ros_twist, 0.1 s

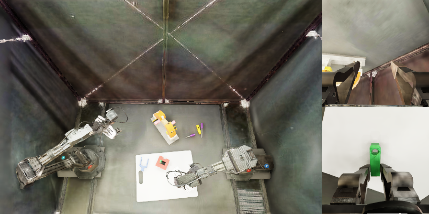R -99 -119 34, 14 -19 -97, 82 58 1, 16. L 182 285 173, 41 -41 -82, 71 70 0, 56. Camera -210 14 1247, 44 1 -90, 1 -100 0

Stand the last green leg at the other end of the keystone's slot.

right_twist: {linear: {x: 0.000, y: 0.003, z: -0.031}, angular: {x: 0.00, y: 0.00, z: 0.00}}
right_gripper: {position: 0.010}
left_twist: {linear: {x: 0.000, y: 0.000, z: 0.000}, angular: {x: 0.00, y: 0.00, z: 0.00}}
left_gripper: {position: 0.057}
